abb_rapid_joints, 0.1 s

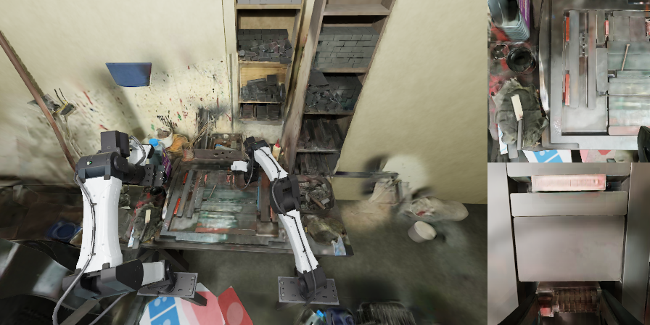R joints 22 153 144 -76 -12 -67, 474 -27 29, 0 23 -97, 100 0 0, 41. L joints 14 76 98 -83 7 12, 275 305 316, 49 0 -87, 0 -100 0, 98. Camera -109 -42 885, 63 4 -78, 4 -100 -1
T_ROB_R: MoveAbsJ [22.1,153.0,143.7,-75.8,-12.5,-67.3], vmax, fine, tool0;
T_ROB_R: g_MoveTo 40.7;
T_ROB_L: MoveAbsJ [13.6,76.1,97.8,-83.1,6.5,11.7], vmax, fine, tool0;
T_ROB_L: g_MoveTo 98.2;

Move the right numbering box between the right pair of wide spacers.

T_ROB_R: MoveAbsJ [22.2,154.1,144.4,-76.4,-10.0,-67.0], vmax, fine, tool0;
T_ROB_R: g_MoveTo 30.3;
